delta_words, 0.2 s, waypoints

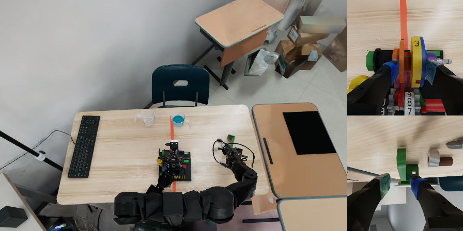R 333 1195 460, 22 74 64, -94 0 33, 28. L -12 1118 405, 1 76 65, 100 0 -1, 35. Camera 1242, -1 87 50, 100 2 0

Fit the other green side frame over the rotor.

R right 2 down 7 away 7 tipaway 0 close 1 L right 0 close 13
